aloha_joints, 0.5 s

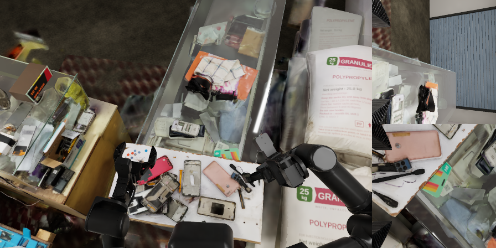R joints -68 -71 45 -121 -164 74 -80, 372 -231 125, 38 17 -91, 51 -86 5, 105. L joints -1 11 11 -159 25 78 3, 478 219 139, 96 -16 -25, -17 -98 -2, 105. Camera 11 25 1134, 48 1 -87, -1 -100 -2
[-0.009, 0.196, 0.199, -2.767, 0.443, 1.366, 0.044, 1.00, -1.188, -1.236, 0.792, -2.117, -2.857, 1.300, -1.400, 1.00]

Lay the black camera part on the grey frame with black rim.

[-0.009, 0.196, 0.199, -2.767, 0.443, 1.366, 0.044, 1.00, -1.429, -1.166, 1.175, -2.124, -3.057, 1.239, -1.567, 1.00]
